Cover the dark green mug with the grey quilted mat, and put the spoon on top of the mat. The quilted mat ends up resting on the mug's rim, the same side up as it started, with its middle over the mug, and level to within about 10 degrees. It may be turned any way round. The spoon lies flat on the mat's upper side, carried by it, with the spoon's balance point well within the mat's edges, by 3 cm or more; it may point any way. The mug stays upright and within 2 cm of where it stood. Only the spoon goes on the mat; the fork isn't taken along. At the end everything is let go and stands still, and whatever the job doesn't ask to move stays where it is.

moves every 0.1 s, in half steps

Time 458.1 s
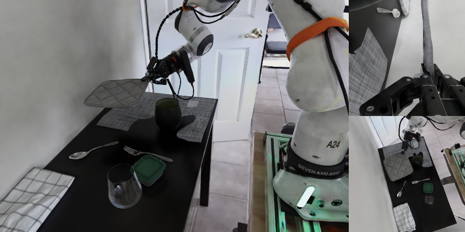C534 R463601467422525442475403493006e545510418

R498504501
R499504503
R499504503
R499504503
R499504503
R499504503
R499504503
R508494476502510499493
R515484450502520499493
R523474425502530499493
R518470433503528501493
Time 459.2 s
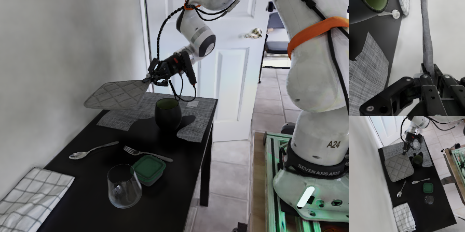C534 R464601464420525445473404495006e546506416

R525464421504534502493
R530464415504538502493
R536468409504542502493
R546474403506544501493
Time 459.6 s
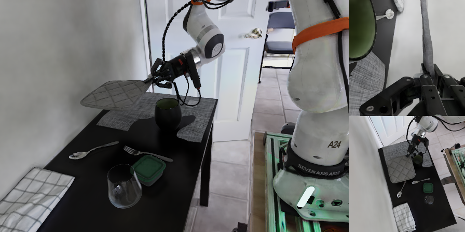C534 R468598453413524458473404500006e550492405

R554478400506546501493
R555482406506544501493
R567484413504546499493
R575488417506546498493
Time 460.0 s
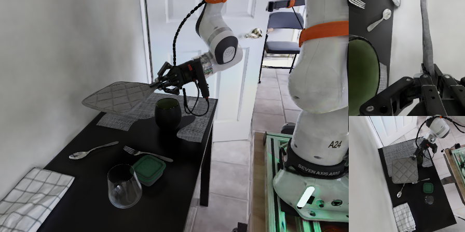C534 R474597442406524475474404505006e557482394

R572488428506544498493
R583488441506542498493
R593488453506542498494
R598490464506542498493
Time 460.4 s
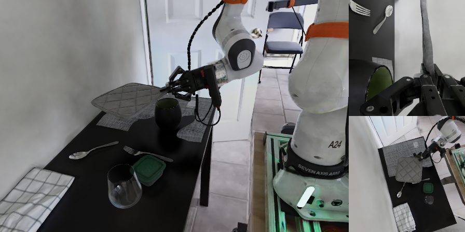C534 R485597434404525491474404510006e564475385

R607494480507540500494
R610498492507538500494
R610502504507536500494
R604512516504532499494
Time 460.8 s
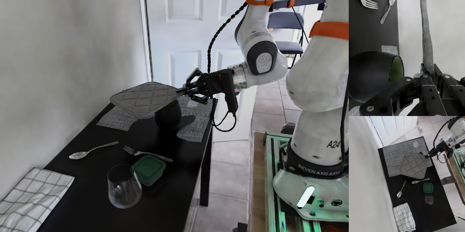C534 R497597433403525504475404513006e570472380

R590518520504526499494
R575520520506520501494
R560520515506514501494
R546526508506510501494
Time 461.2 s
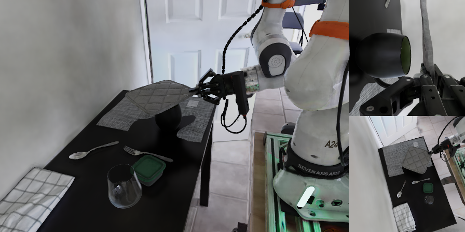C534 R510600437405526516477404515006e573472380

R535532503503506501494
R528534498
R523532499
R517530501
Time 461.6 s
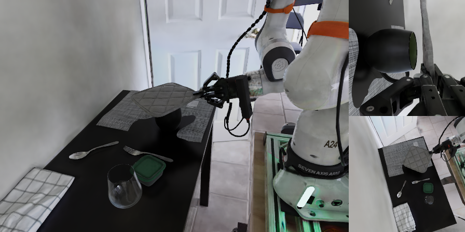C534 R513603438405526518477404516006e572474384

R514528503
R511528502
R510528501
R510522501506502501494
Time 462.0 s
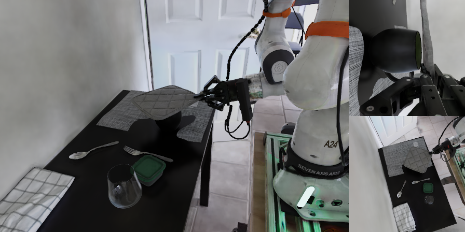C534 R513606437405526517477404516006e571475388

R511516502506502501494
R509512503506504501494
R511508505506504501494
R509506503504504499494
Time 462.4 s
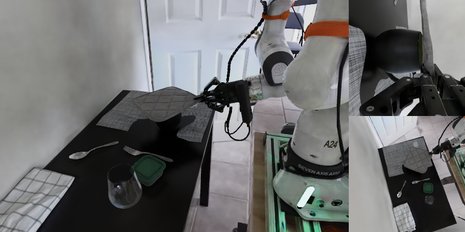C534 R513607437405525517477404516006e570476390

R509506503504504499494
R509506503
R507506503
R504504502
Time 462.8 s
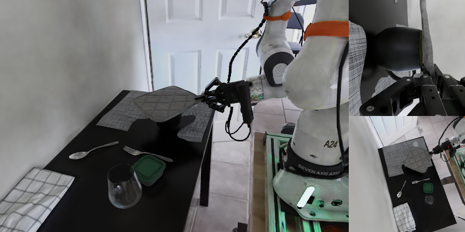C534 R514608438405525518477404514006e570477390

R503504501
hold
hold
hold
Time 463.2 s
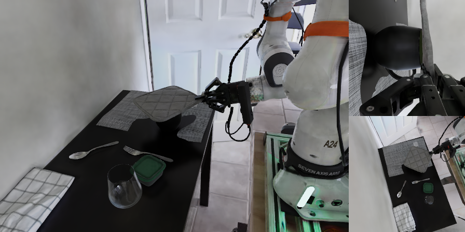C534 R514608438405525519478404514006e570477391

hold
hold
hold
hold
R502500499502500499524
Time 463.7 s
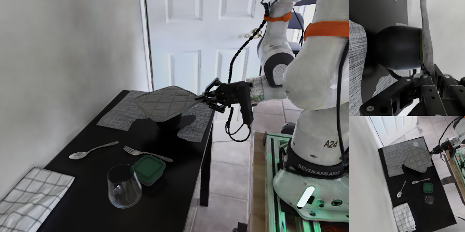C534 R514608438405525519478404514006e570477391

R502500499502500499524
R506500498500500500523
R508498497500500500515
R530490495500498500506
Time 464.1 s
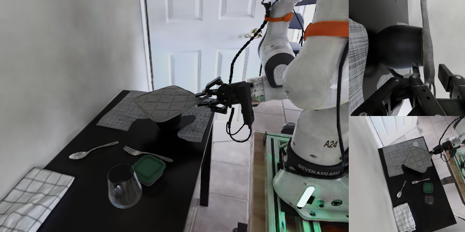C534 R515608438405525520477404514029e570477391

R550484489
R569468481
R579452474503494501500
R547446462509484499500
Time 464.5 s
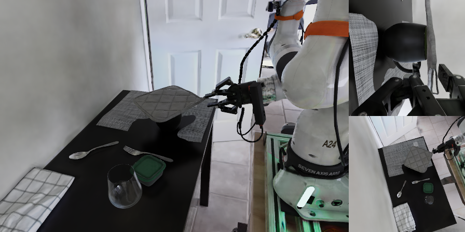C534 R525608436406527519475404514029e574476389

R511446452515474497500
R471458442522462493500
R450470435525454491500
R439480430527450487500
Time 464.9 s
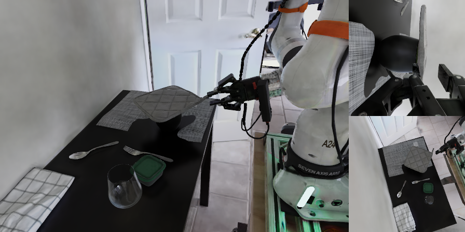C534 R523604429404528508472404501029e577473383

R435486428529448486500
R435488428531448485500
R438488428531448485500
R439486430531448485500
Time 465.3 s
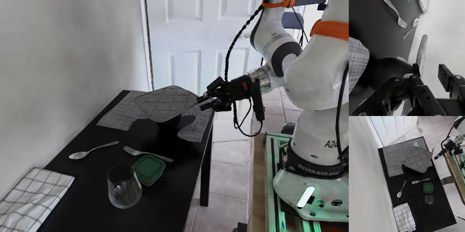C534 R514604420407534490468407481029e576472378

R442486430531448485500
R443486432531448485500
R444486434531448485500
R445486435531450485500
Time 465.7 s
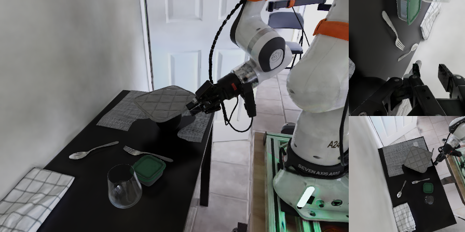C534 R505603410413542473469413462029e575470372

R447488437533450485500
R446488440533450485500
R447488441533448485500
R443488449533448485500
